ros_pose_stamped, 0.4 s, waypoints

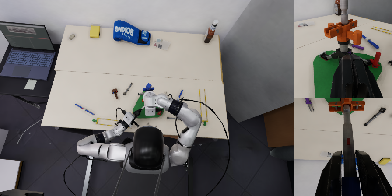R 297 12 258, 47 5 -88, -12 99 0, 18. L 245 56 123, 75 -65 -10, -65 -76 0, 0. Camera -13 14 1079, 33 1 -94, 6 -100 1
right_pose: {position: {x: 0.2974, y: 0.0120, z: 0.2576}, orientation: {x: -0.057, y: 0.968, z: 0.013, w: 0.244}}
right_gripper: {position: 0.0179}
left_pose: {position: {x: 0.2446, y: 0.0563, z: 0.1230}, orientation: {x: 0.693, y: -0.259, z: 0.630, w: 0.234}}
left_gripper: {position: 0.0000}

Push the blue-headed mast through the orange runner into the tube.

right_pose: {position: {x: 0.2988, y: 0.0107, z: 0.2418}, orientation: {x: -0.052, y: 0.967, z: 0.011, w: 0.250}}
right_gripper: {position: 0.0000}
left_pose: {position: {x: 0.2448, y: 0.0564, z: 0.1230}, orientation: {x: 0.693, y: -0.260, z: 0.630, w: 0.234}}
